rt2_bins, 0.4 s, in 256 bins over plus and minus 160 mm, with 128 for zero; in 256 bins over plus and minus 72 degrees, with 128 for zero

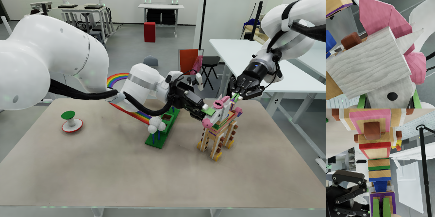R 441 -266 227, -60 63 -50, -72 -69 0, 6. L 352 -163 225, -72 -69 0, -28 29 91, 42. Camera -69 1 584, 79 -2 -61, -1 -100 2

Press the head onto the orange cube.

0 123 134 128 128 128 128 254 128 128 128 128 128 128 248
